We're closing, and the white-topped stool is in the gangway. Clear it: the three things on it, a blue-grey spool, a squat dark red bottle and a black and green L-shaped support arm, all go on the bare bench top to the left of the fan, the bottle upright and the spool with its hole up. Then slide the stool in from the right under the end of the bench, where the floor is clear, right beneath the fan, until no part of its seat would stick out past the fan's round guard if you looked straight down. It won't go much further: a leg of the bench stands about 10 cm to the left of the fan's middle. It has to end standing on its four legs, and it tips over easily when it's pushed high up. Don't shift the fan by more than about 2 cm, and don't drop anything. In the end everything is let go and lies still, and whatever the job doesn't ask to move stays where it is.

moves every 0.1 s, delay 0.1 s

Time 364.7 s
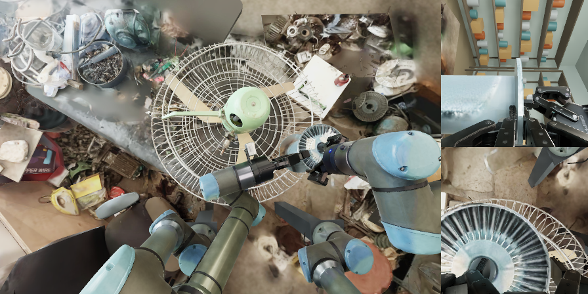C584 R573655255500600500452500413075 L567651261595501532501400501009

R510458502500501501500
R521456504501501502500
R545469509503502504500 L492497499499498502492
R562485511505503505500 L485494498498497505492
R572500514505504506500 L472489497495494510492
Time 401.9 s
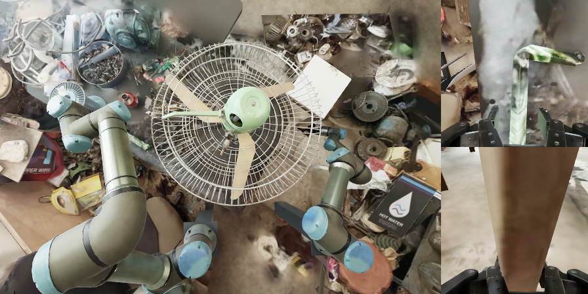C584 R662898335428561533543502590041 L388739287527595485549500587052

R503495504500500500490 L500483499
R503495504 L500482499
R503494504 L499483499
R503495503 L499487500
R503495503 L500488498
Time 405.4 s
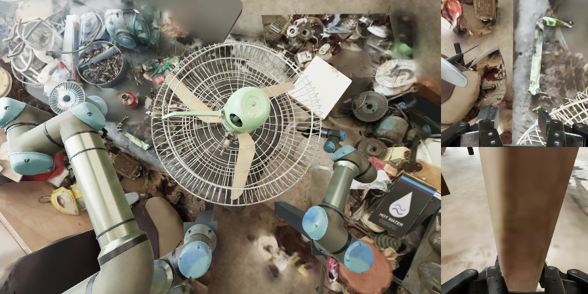C584 R660897330428561533545504589041 L390697270527595485549500587052

R500500500500500500490 L500500500
R500500500
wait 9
R500498501
R500497500
R500496499
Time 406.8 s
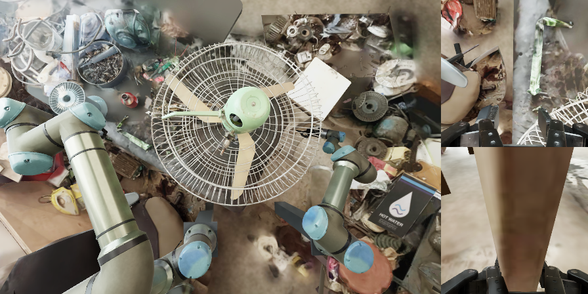C584 R659897330428561533545505589042 L390697270527595485549500587052

R500495499
R500496499
R500497499
R500498499
R500498498
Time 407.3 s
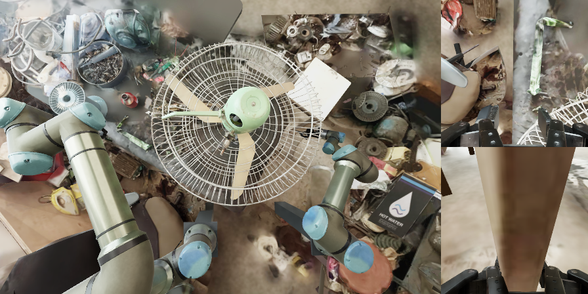C584 R658897328428561533545505589042 L390697270527595485549500587052

R500498498500501500490
R500498498
R500497498
R500497498
R500498497501501500490
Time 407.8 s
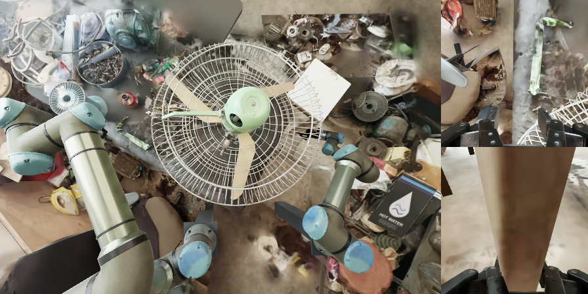C584 R657897327428561534546505589042 L390697270527595485549500587052

R500498498
R500498498
R500500500
R500500500
R504499506
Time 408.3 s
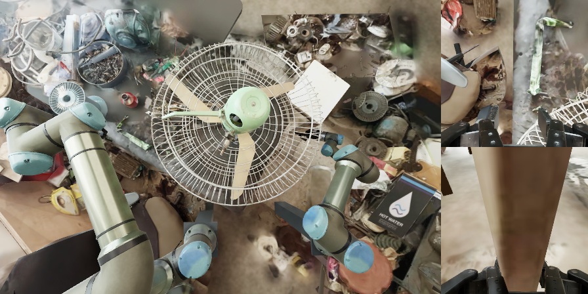C584 R657898325429561534546504589042 L390697270527595485549500587052

R505497509
R507494510
R509494516
R509494515
R502499505
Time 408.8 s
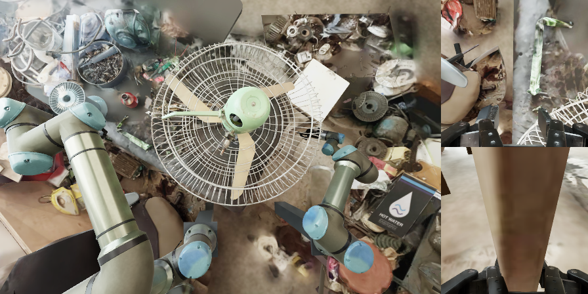C584 R659898329429561535546504588041 L390697270527595485549500587052

hold
hold
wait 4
R500500501501499499514
R500501501502498498514
R500502501503495498514
